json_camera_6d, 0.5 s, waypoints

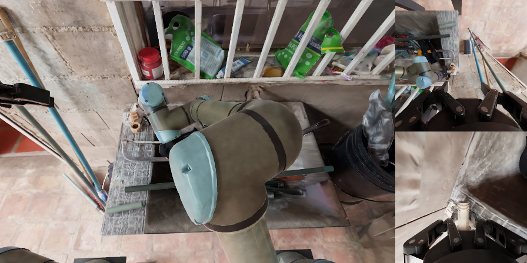R -246 -85 902, -34 10 93, 38 92 4, 48. L -367 -62 436, -2 6 100, -100 2 -2, 88. Camera 757, 1 -53 -85
{"right": {"position": [-0.246, -0.085, 0.902], "rotation": [0.860, -0.367, 0.354, 0.380, 0.924, 0.036], "gripper": 0.048}, "left": {"position": [-0.367, -0.062, 0.436], "rotation": [0.016, 0.998, -0.064, -1.000, 0.015, -0.018], "gripper": 0.088}}

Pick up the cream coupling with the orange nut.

{"right": {"position": [-0.248, -0.084, 0.904], "rotation": [0.861, -0.367, 0.352, 0.380, 0.924, 0.036], "gripper": 0.008}, "left": {"position": [-0.367, -0.062, 0.436], "rotation": [0.016, 0.998, -0.064, -1.000, 0.015, -0.018], "gripper": 0.088}}
